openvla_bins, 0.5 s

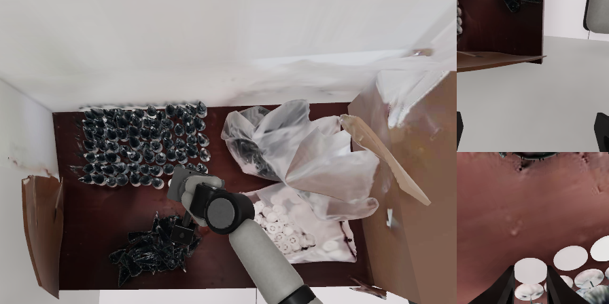R -66 71 833, -3 -3 100, -96 -29 -4, 22. L -295 292 473, 3 -8 100, -1 100 8, 89. Camera 846, -2 -20 -98

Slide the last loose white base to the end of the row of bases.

128 127 129 128 128 128 57 128 128 128 128 128 128 252
